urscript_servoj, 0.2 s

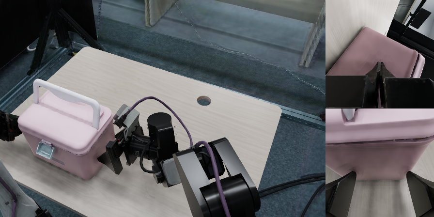R joints 47 128 69 44 -44 -7, 287 246 60, -3 98 -19, 100 2 -6, 84. L joints 71 118 69 -36 67 -22, 262 487 75, 88 -27 -39, 44 16 88, 0. Camera -120 -113 771, 62 30 -73, 44 -90 0
servoj([0.8242, 2.2350, 1.2070, 0.7629, -0.7629, -0.1212]) # right
rq_move(9) # right
servoj([1.2315, 2.0620, 1.2125, -0.6359, 1.1684, -0.3885]) # left
rq_move(255) # left

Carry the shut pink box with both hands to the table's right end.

servoj([0.8216, 2.2294, 1.1595, 1.2435, -0.8162, 0.1299]) # right
rq_move(8) # right
servoj([1.2231, 1.9500, 1.2912, -0.8563, 1.2041, -0.3943]) # left
